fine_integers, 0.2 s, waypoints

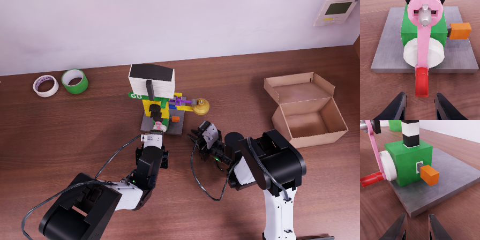R 397 -61 50, 69 69 -23, 71 -71 -1, 21. L 378 64 52, 85 -16 -49, -20 -98 -2, 26. Camera -1 1 919, 47 -3 -88, -9 -100 -2
39699,-6140,5002,-19881,-8196,-15636,2085,37754,6424,5221,26313,-2834,15361,2614

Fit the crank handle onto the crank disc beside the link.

39712,-6125,4991,-19880,-8201,-15632,2067,36178,6672,5494,26326,-2819,15236,2677
